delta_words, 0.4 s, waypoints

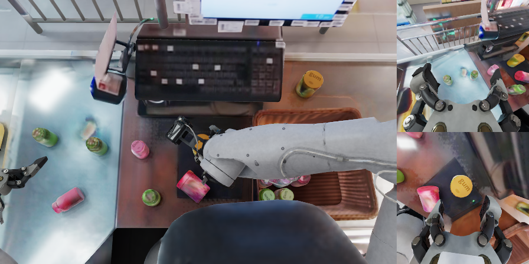R 25 827 192, -16 94 32, 59 -17 79, 87. L -417 686 158, 34 25 91, 94 0 -35, 121. Camera 964, 0 96 27, 100 0 0

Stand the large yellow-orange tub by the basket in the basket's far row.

R left 1 down 12 tipaway 0 close 1
